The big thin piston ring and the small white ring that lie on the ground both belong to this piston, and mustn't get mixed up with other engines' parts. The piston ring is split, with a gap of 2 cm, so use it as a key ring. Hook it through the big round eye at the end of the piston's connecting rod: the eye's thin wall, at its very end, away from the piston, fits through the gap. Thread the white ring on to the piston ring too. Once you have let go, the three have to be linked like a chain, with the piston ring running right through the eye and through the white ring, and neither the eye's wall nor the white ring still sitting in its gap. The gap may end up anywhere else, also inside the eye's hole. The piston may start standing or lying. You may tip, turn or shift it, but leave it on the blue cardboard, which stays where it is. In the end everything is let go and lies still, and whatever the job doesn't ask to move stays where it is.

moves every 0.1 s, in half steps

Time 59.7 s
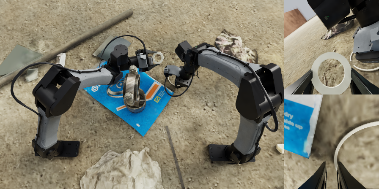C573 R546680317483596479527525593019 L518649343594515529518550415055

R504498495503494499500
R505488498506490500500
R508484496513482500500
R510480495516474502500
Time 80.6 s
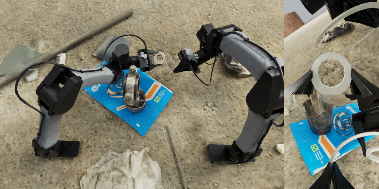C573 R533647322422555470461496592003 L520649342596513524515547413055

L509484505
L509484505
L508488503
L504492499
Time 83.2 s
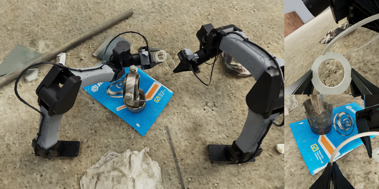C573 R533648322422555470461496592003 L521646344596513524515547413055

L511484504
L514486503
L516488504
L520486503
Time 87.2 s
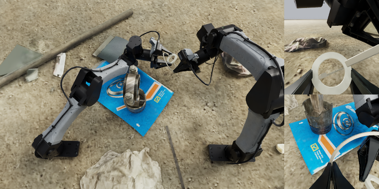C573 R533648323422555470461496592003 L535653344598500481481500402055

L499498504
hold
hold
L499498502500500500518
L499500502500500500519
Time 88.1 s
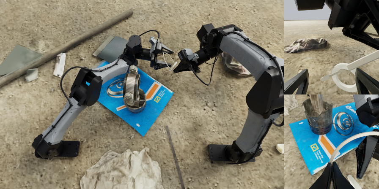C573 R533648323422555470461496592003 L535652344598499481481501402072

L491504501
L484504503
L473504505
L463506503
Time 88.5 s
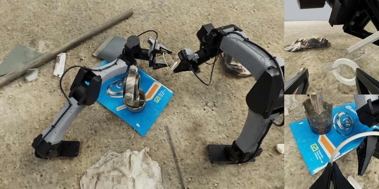C573 R533648323422555470461496592003 L532655345598500481481501402072

L459496502
L459478502
L463454503
L463436503506502496500
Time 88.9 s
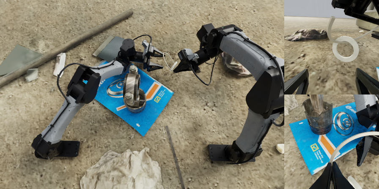C573 R533648323422555470461496592003 L525662347598502482482496402072

R496490492510500502498 L461420507506500496500
R493478483518498502498 L460412511504500495500
R494460464530500500498 L460404511502498494500
R489438454540500500498 L461402509499498496500
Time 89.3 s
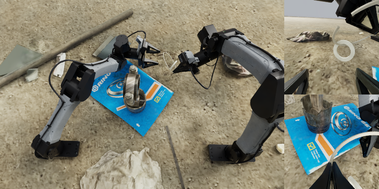C573 R532646322420556476461483591003 L519657350599501484484495401072

R490430445546502497498 L461396503495498496500
R493442444543504492498 L460388498493496495500
R498458446539506486498 L460384492491496497500
R501468449538508484498 L460384488489494496500
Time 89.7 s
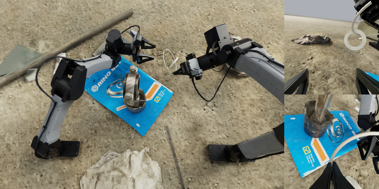C573 R530635315420559492461458582003 L512647351599500487487489402072

R504472455540510483498 L461386479489494496500
R505472457541512481498 L459392477486494497500
R506474460542514479498 L459398472486492497500
R507476462542516477498 L458400468487492495500
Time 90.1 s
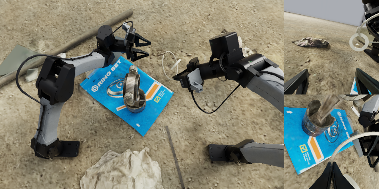C573 R528628308423564508459442570003 L506636348599498489489480403072

R510480465544516473498 L458404464487490495500
R513480471544518471498 L457406461486490497500
R515480476546518472498 L455412460487488495500
R518480479547520470498 L454414458487488495500
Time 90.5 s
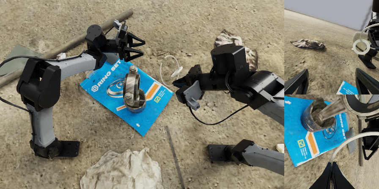C573 R527623300430568524453432557003 L499627342600497492492472404072

R521482482546520468498 L455422454485488495500
R523480485546520466498 L454428451485488495500
R526482486547520464498 L455432448485488495500
R527480489548520462498 L453438447485488495500
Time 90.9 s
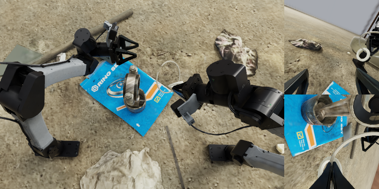C573 R526620294441571539444429543003 L493620335600496496495463407072

R529474491548522462498 L452442444488488493500
R527468495550522463498 L453448442488488493500
R528454499551522465498 L453454441485488495500
R526440503554522468498 L454458439485488495500
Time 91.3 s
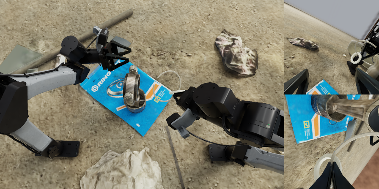C573 R527620288457573553430436531003 L486616326600494500497456410072

R524438504552522468498 L455462437488488493500
R521442506553522466498 L455466437488488493500
R521448507551524465498 L455472437488488493500
R521446507550522467498 L455476437488488493500
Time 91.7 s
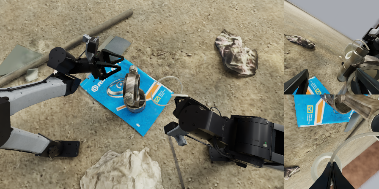C573 R527617285471570565419446522003 L480614317600493503499450414072

R518444509551522470498 L455482437488488493500
R516440508551522472498 L455486437486488493500
R514442507553522472498 L457490438488488493500
R512442509553520477498 L459494436488490493500
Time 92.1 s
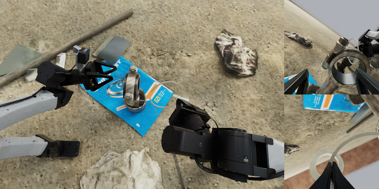C573 R528614282492561579407466516003 L473613306599491508501443418072

R509446512542516490498 L471492457492492493500
R509446512541514493498 L472496460493492495500
R507446509541512492498 L473500463491490495500
R504452506540510489498 L471500457493490495500
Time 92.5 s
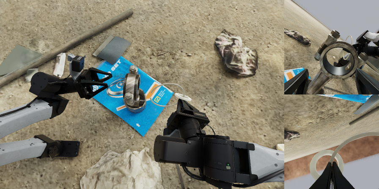C573 R529612282501551586404475516003 L469614300599490510501439421072

R502454507535508498498 L479496471495492496500
R499454508533506503498 L484496475497492497500
R502454507531506503498 L484500475497492497500
R502458507530504498498 L484502473497494497500
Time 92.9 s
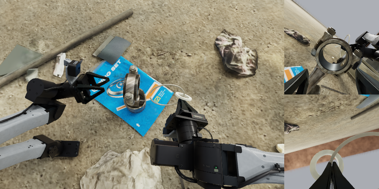C573 R529611282505543590404479516003 L467614296599489512502437422072

R498460506530504500498 L486502474497494497500
R498458506530502500498 L487500476499494497500
R499460504530502500498 L488500474499494496500
R499458504530502500498 L488500474499496497500
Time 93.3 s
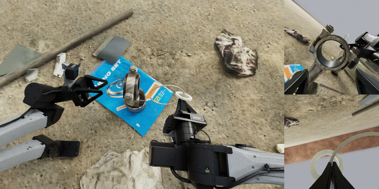C573 R529611282508538592403483515003 L465614294598488513502436423072

R497460503526502503498 L490502480
R494460504523500508498 L491498484
R494460504520500509498 L494502487
R497460503519498507498 L494502487
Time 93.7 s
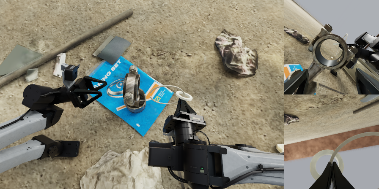C573 R529610283509535593403484516003 L465614293598488513502436423072

R497462503519498507498 L496502488
R499466502515498505498 L496502488
R501472503513500505498 L496500492
R501478503509500505498 L497500497
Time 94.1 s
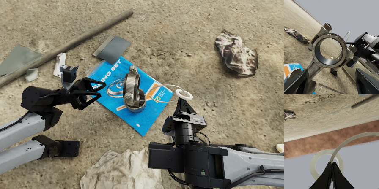C573 R529608283508530595403482514003 L464614292598488514503436423072

R502486501505500504498
R504492501
R503496499
hold
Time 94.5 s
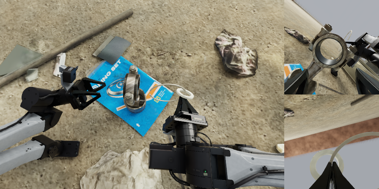C573 R529606283508528596403480513003 L464614292598488515504436424072

hold
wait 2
R501504515
R500508530502498501498
R501512543503496492498
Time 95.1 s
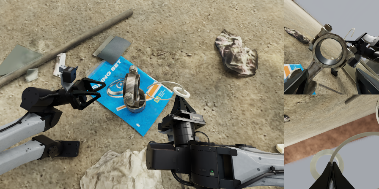C573 R526604284503527596406467512003 L464614292598488515504436424072

R511524546505496474498
R508530541504496465498
R504532531503496463498
R500530523501498467498
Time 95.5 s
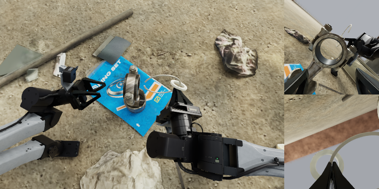C573 R524604289501524597406468509003 L464614292598488515504436424072

R500528517501498473498
R503528514499500478498
R503530514499502478498
R499530515498504482498
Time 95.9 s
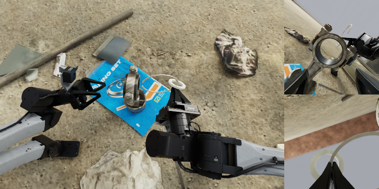C573 R523604290500523597404473506003 L464614292598488515504436424072

R495530515499504485498
R490528516498504487498
R493520514500504489498
R495516513499504491498
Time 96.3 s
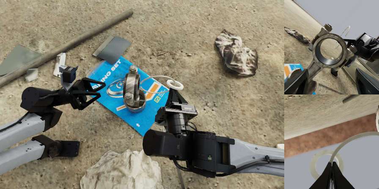C573 R522606290501523597403476506003 L464614292598488515504436424072

R500514513498504493498
R500514513498504493498
R500516513498504493498
R500516513500504494498
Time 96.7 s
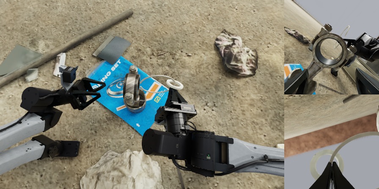C573 R522606291501523597403477507003 L464614292598488515504436424072

R500514511500502494498
R500508506
R501508503
R502508501
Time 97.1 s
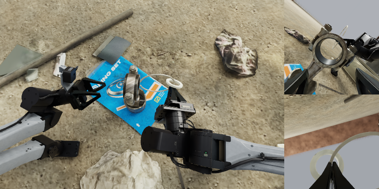C573 R521606292503523597403478508003 L464614292598488515504436423072

R502508501
R502508501
R502508501
R503508499
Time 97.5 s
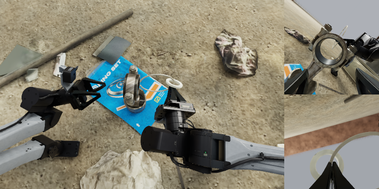C573 R521607292503523597403479508003 L464614292598488515504436423072

R503506499
hold
hold
hold
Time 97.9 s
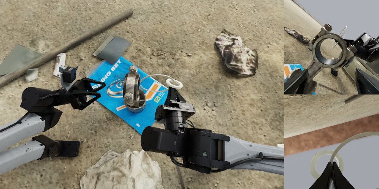C573 R522607292503523597402479508003 L464614292598488515504436423072

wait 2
R497500501
R496498501
R491498501
R487496502
R484494503
R482488502
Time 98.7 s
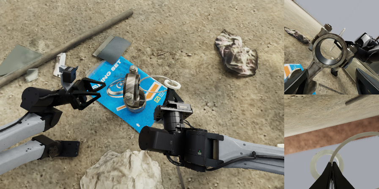C573 R520610292504523597402482508003 L464614292598488515504436423072

R480482501500500506498
R478476503501500509498
R478474503500500511498
R473476503500500513498
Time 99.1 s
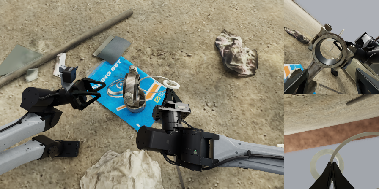C573 R520610292505523597401485508003 L464614292598488515504436423072

R474476501500500513498
R476478502499498515498
R478478501499498515498
R478480501499498515498
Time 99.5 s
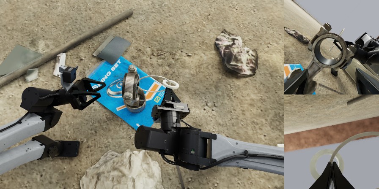C573 R519610293506522597401486509003 L464614292598488515504436423072

R478478501499498515498
R478480501499498515498
R483480500497498514498
R487480500497498514498
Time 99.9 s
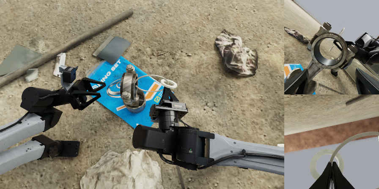C573 R517610293505523597402485509003 L464614292598488515504436423072

R492482497500498513498
R498482499503500510498
R502482501504502508498
R504482499504502506498
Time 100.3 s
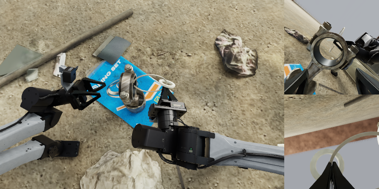C573 R516610293504525597402483508003 L464614292598488515504436423072

R504482499504502506498
R504484499504502506498
R504484499504502506498
R504484499502502505498
R504486499502502505498
R504488499502502505498
R507516498499498491498
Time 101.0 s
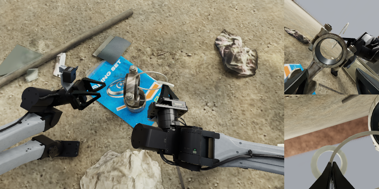C573 R516606293503523597403477509003 L464614292598488515504436423072

R507516498499500491498
R507516498499500491498
R507516498500500494498
R507516498500500494498
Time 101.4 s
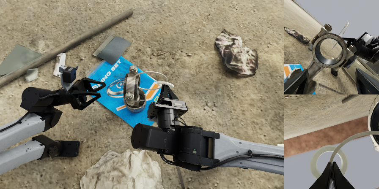C573 R516606293503523597403477508003 L464614292598488515504436423072

R500518500500500494498
R494520500499500491498
R485518501499500491498
R478518503499500491498
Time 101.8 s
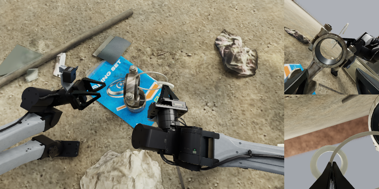C573 R516606293503523597403476509003 L464614292598488515504436423072

R478516503499500491498
R473516503498498493498
R470514502496498492498
R469514504496498492498
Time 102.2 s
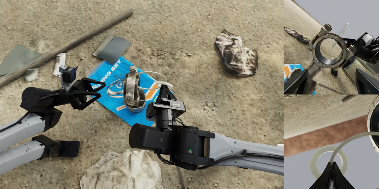C573 R515606294504522597403477510003 L464614292598488515504436423072

R467514503496498494498
R468514501496496494498
R471514502496496494498
R476514502496496494498
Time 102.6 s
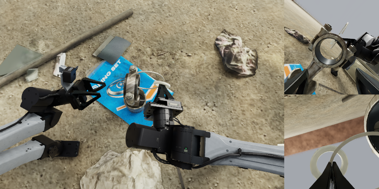C573 R513606294505522597403477510003 L464614292598488515504436423072

R477516500496496494498
R477514500496496494498
R477514500496496494498
R477516500496496494498
R483514500496496494498
R490514498496496494498
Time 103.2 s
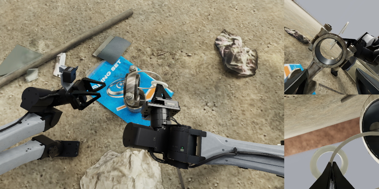C573 R511606294505522597403476510003 L464614292598488515504436423072

R492514499496496492498
R494514498496496494498
R496512499496498494498
R496510499
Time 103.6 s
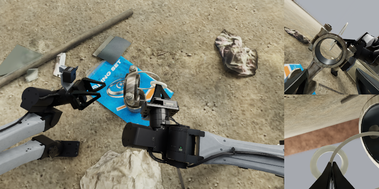C573 R511607294504522597403479509003 L464614292598488515504436423072

R498508499
hold
hold
hold
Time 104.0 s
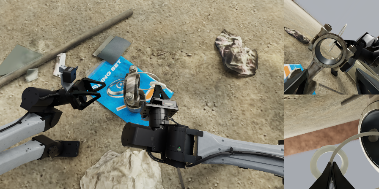C573 R510608294504523597403480509003 L464614292598488515504436423072

hold
hold
hold
R494496500
R485492501
